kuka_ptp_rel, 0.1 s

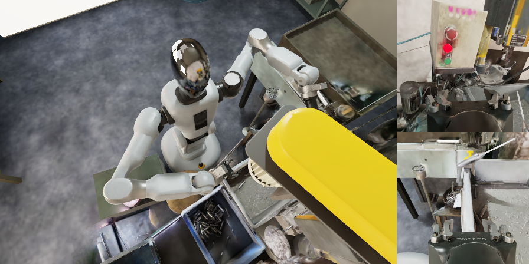R joints 37 49 -80 115 78 -23 -25, 349 97 123, -5 77 -64, 100 6 0, 59. L joints 156 -38 -128 -115 -91 33 25, 409 497 276, 90 -24 -36, -19 -97 15, 75. Camera 449 -196 1212, -32 16 -93, 45 89 0

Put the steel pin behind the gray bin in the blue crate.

R: PTP_REL {A1 2.07, A2 -3.71, A3 0.37, A4 1.12, A5 0.17, A6 -0.57, A7 -2.86}
R: GRIP(60.2)
L: GRIP(75.4)
